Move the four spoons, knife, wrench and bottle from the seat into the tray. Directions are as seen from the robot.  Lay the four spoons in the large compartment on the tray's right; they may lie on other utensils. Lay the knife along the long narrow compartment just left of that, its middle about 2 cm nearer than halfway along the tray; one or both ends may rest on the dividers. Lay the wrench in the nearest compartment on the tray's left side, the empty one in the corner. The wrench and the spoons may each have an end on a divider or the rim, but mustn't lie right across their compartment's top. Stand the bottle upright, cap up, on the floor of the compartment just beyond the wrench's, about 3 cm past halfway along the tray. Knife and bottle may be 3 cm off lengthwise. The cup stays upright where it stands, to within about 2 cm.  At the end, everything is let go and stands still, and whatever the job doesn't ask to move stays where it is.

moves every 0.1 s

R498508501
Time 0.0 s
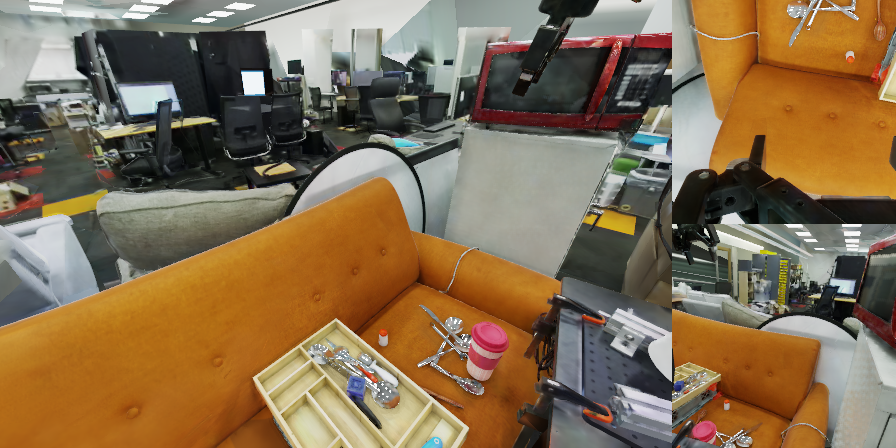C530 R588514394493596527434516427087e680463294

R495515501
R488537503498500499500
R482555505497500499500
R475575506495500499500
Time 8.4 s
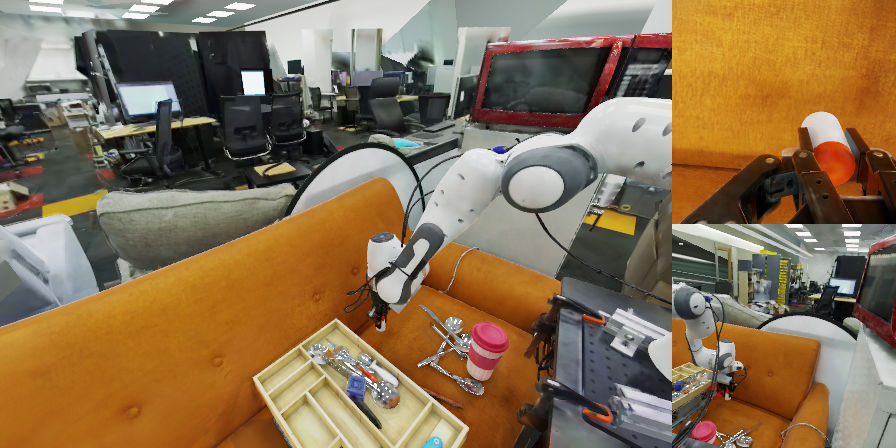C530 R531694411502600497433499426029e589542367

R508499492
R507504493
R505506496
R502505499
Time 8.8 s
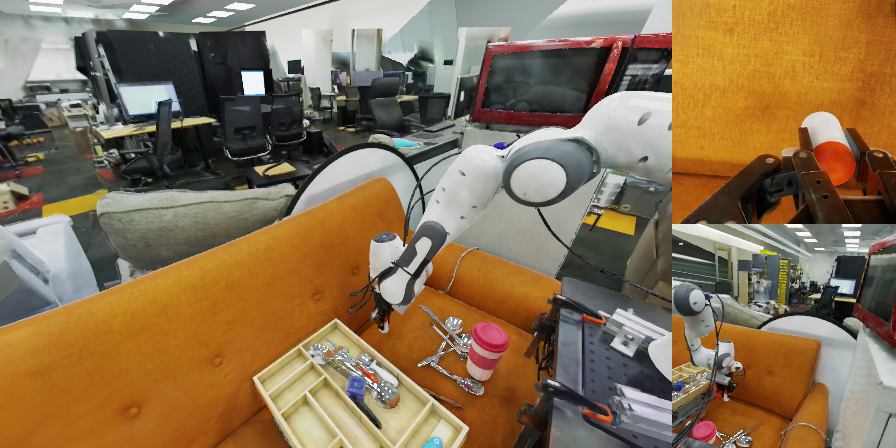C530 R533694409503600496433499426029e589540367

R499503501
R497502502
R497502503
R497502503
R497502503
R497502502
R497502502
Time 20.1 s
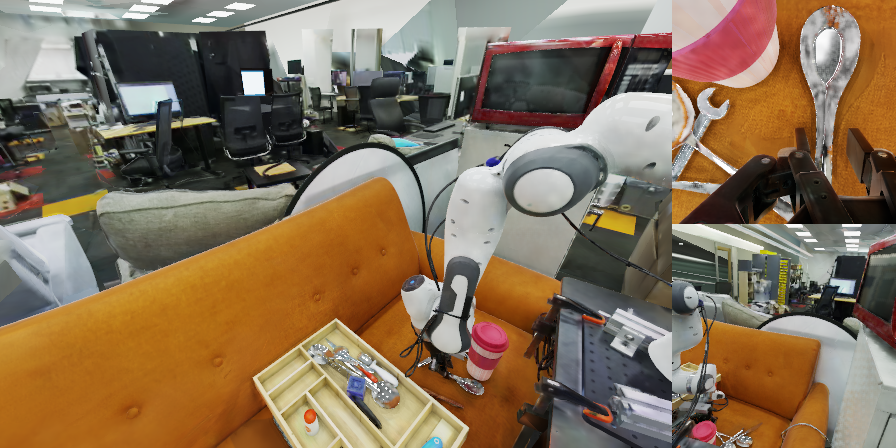C530 R579709375536592485443509418033e585540361

R497509503
R497507503
R498506503
R499506502
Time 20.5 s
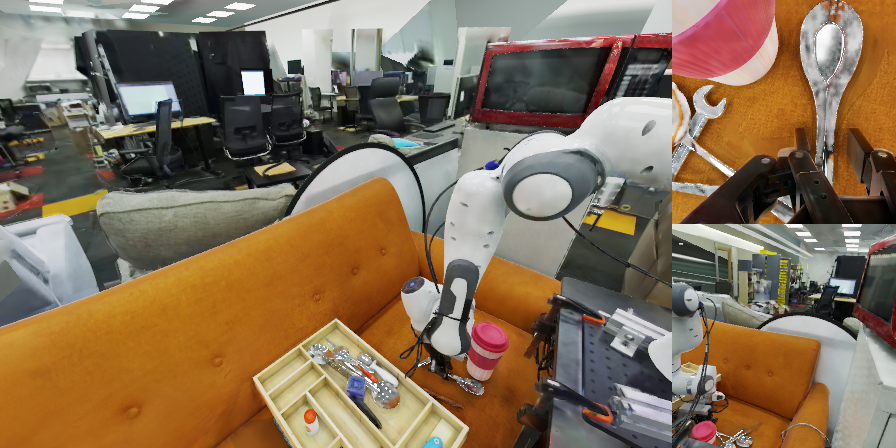C530 R579710375536592485443509418033e585541361

R499506502
R499506502
R499505502
R499504503
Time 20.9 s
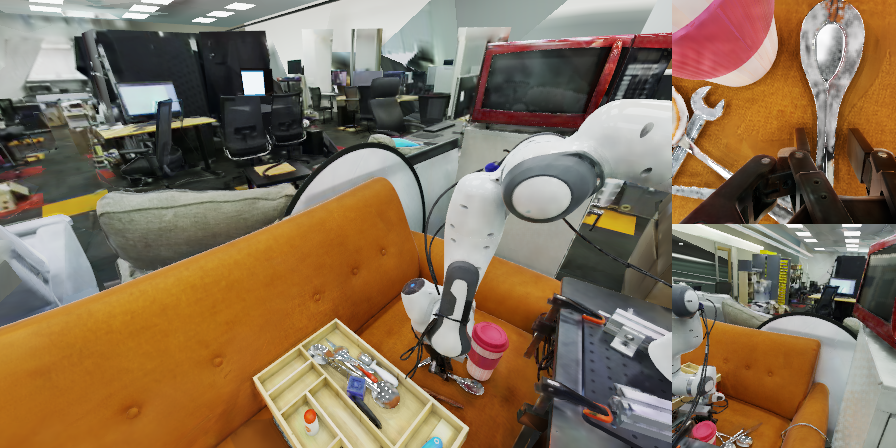C530 R579711375536592485443509418033e585542361

R498503503
R498503503
R498503503
R499502502
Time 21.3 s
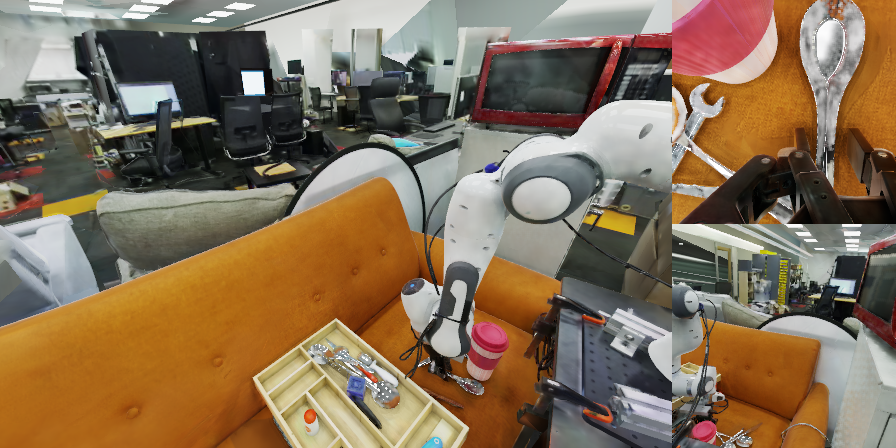C530 R579712376536592485443509418033e585543361

R500502502
hold
hold
hold
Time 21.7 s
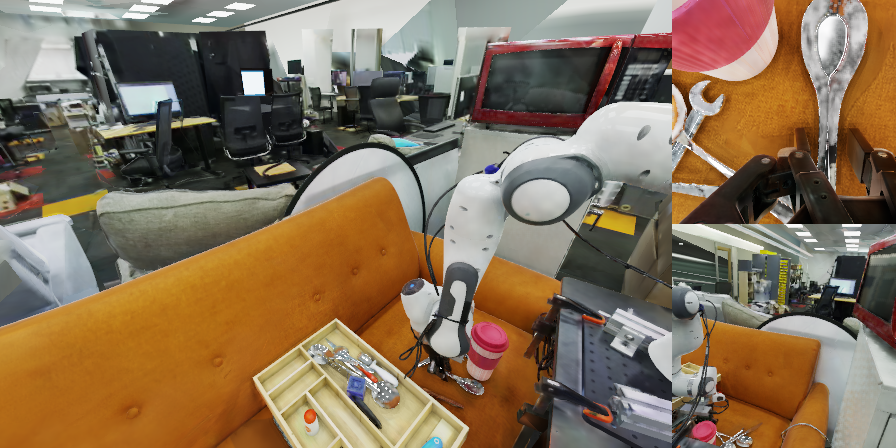C530 R578712376536592485443509419033e585543361

hold
hold
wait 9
R499499499500500500467
R500499499500500500467
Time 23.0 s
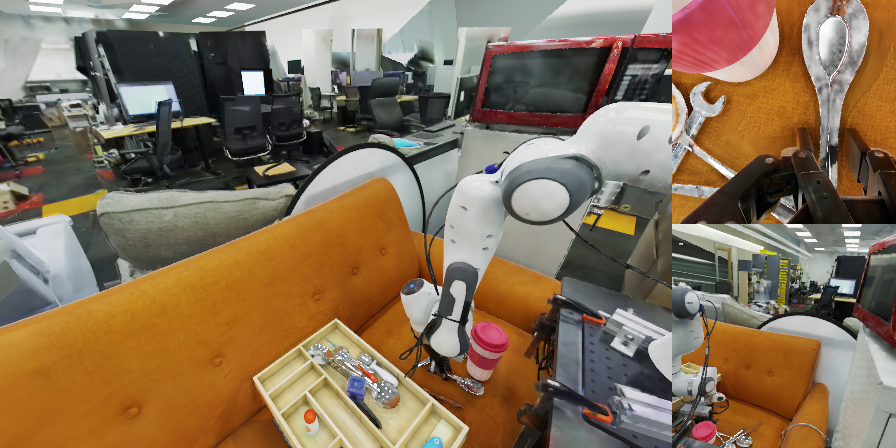C530 R579712376536592485443509419024e585544361

R500499500500500500470
R500499500500500500481
R500499500500500500485
R500499500500500500485
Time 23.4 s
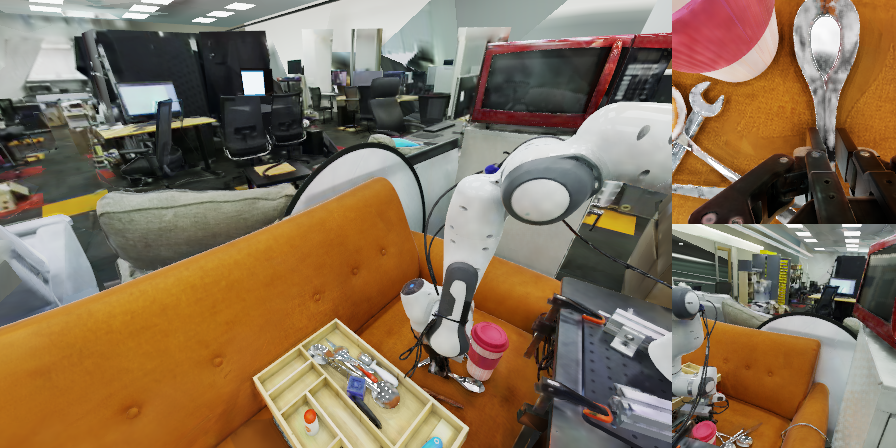C530 R579712376536592485443509419015e585544361

R500499500500500500485
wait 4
R499497500
R499495501
R496488502
R494481502
R491472503
R491466503
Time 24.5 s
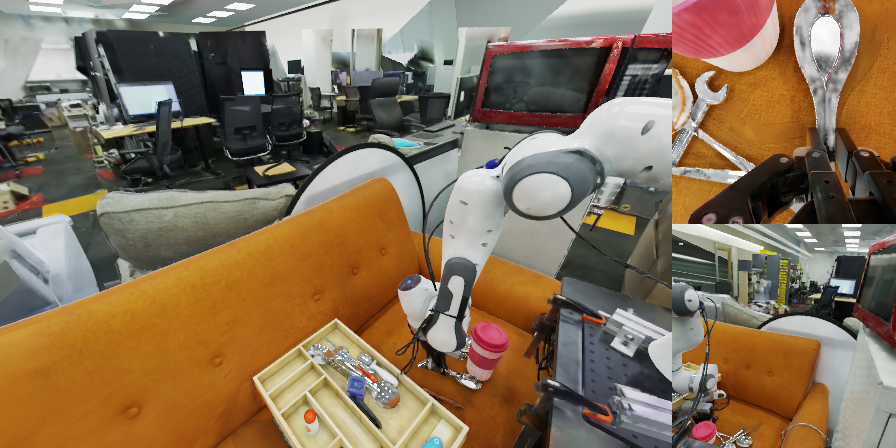C530 R576709378536592485443509419015e585540361

R492464501
R494465500
R497471498
R499477497
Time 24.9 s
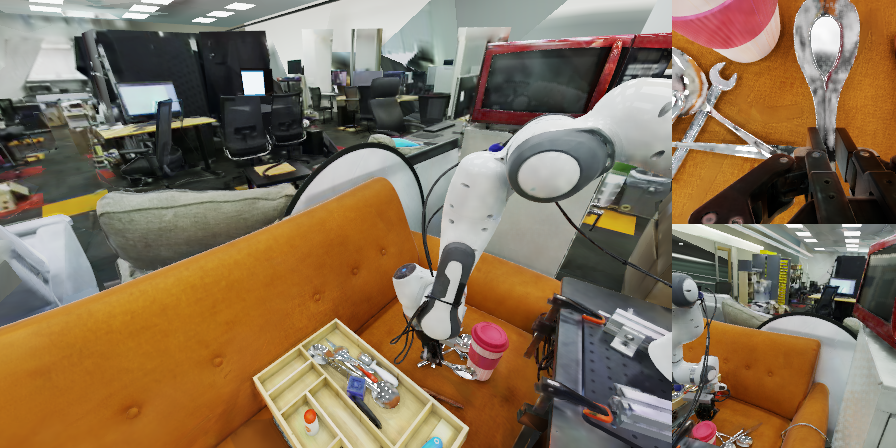C530 R572700379536592485442509419015e585534361

R502483496
R503488496
R504492496
R503494496
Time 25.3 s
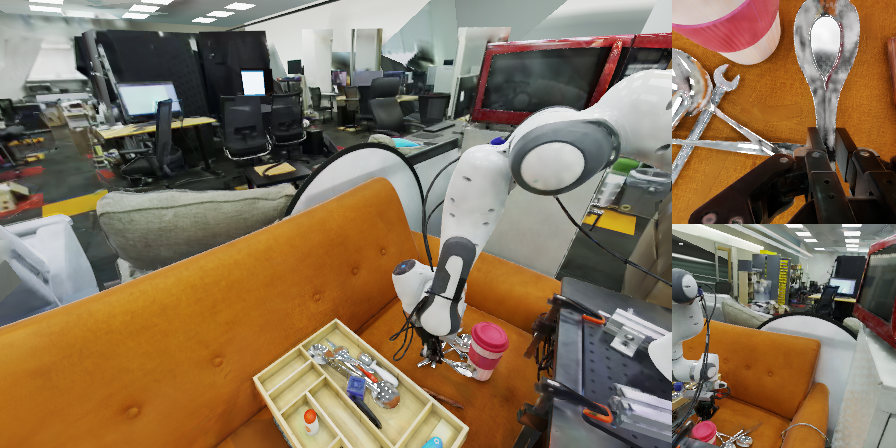C530 R572698379536592485442509419015e585531361

R503495496
R503495497
R503495497
R503495497
R502496497
R501497498
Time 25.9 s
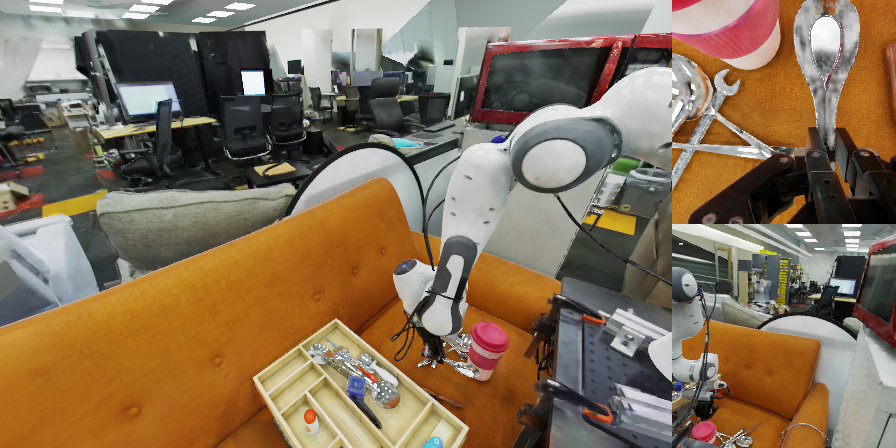C530 R573697378536592485442509419015e585530361

hold
hold
hold
R500501502
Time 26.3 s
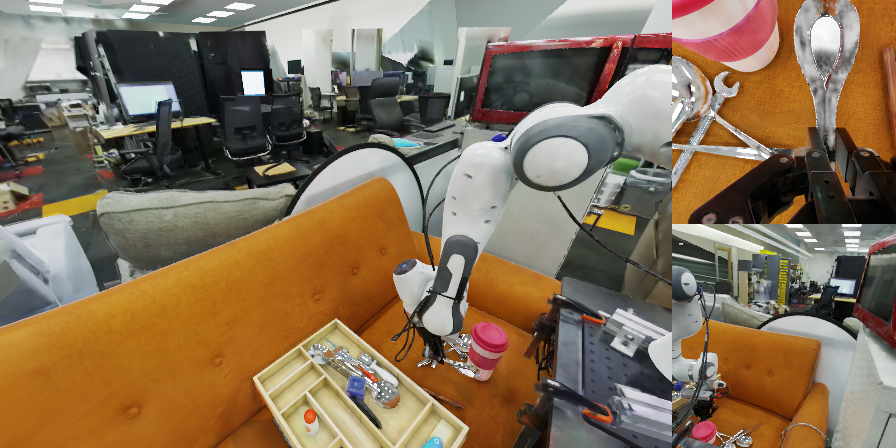C530 R573696378536592485443509418015e585529361

R500501502
R500501502
R500501502
R500501502
R500501502
R500501502
R499501502
R499501501
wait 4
R496495498
R493490497
R482472492499502499490
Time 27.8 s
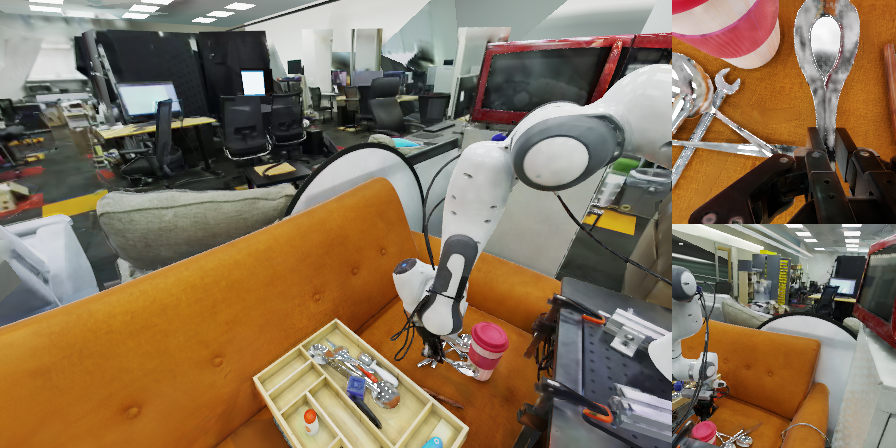C530 R572696379536592485443509418015e585528360

R472455487499504499490
R462437480498507498490
R456424474498510497490
R453418469498513497490
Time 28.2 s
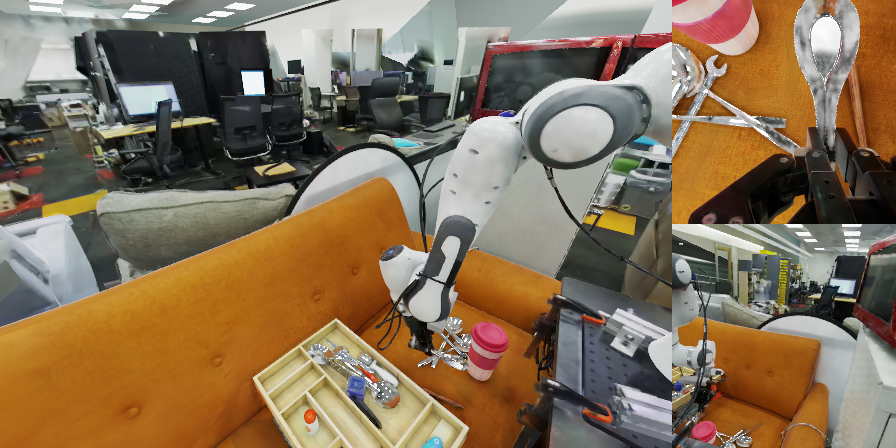C530 R560681376535592484440509421015e585518357

R452417467497514497490
R451422465497514497490
R450426464497515497490
R447441463497514497490
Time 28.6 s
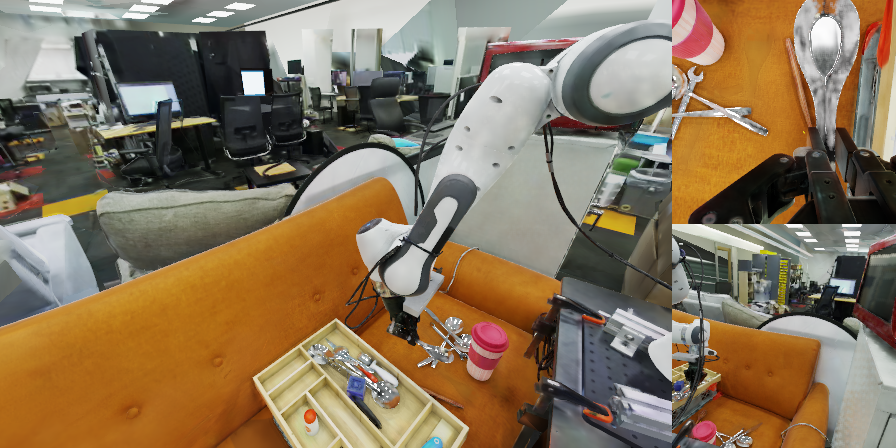C530 R546661369534592480432509427015e587505351

R443454463497513497490
R449487465497511497490
R456515469497510497490
R470548476497508497490
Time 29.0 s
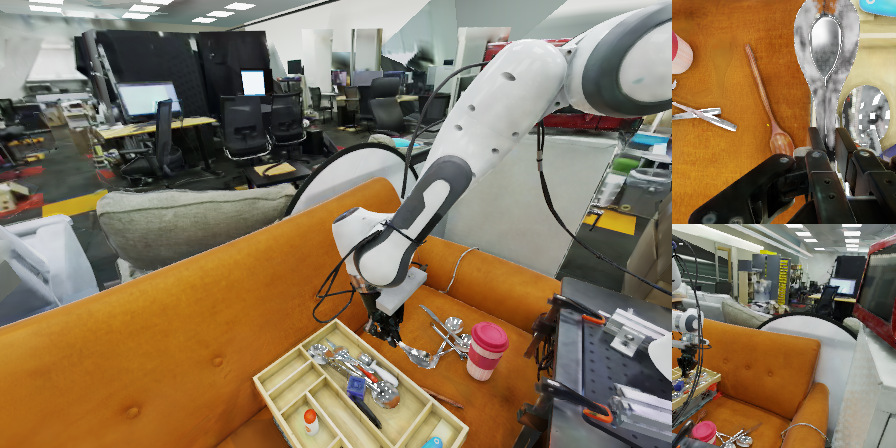C530 R530651359532592477426510433015e585504346

R480573481496507497490
R488577487496506498490
R490571491497505499490
R489553494498504500490
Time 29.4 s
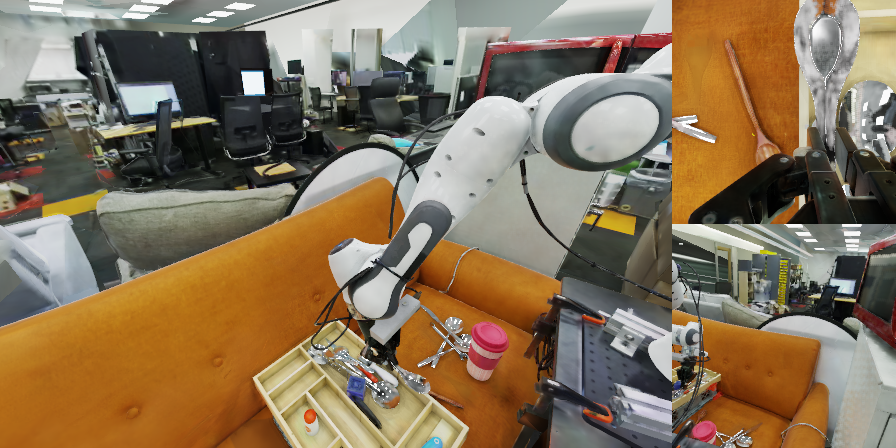C530 R529668356534591475425511435015e580518347

R487537495498504500490
R486523495498504501490
R486515495498504501490
R500500500500500500490
